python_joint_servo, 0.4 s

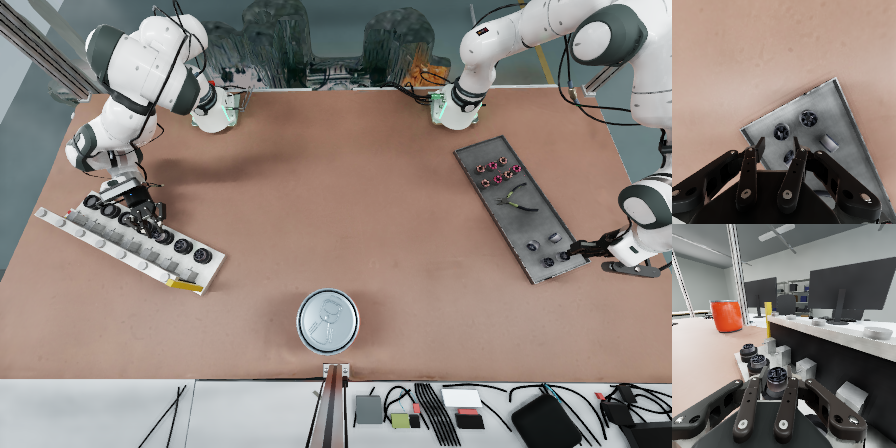R joints 33 58 -57 -144 143 71 -146, 543 -624 85, 85 48 -22, 49 -87 0, 35. L joints 22 39 2 -94 -1 131 34, 619 820 77, -1 0 -100, -16 -99 1, 50. Camera 818 25 943, -33 -2 -94, 0 100 -2
right.servo_j([0.577, 1.016, -1.001, -2.515, 2.498, 1.242, -2.543])
right.gripper.move(0.035)
left.servo_j([0.385, 0.679, 0.043, -1.633, -0.013, 2.291, 0.599])
left.gripper.move(0.050)

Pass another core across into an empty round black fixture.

right.servo_j([0.577, 1.017, -0.999, -2.518, 2.498, 1.246, -2.548])
right.gripper.move(0.000)
left.servo_j([0.385, 0.686, 0.042, -1.642, -0.014, 2.308, 0.598])
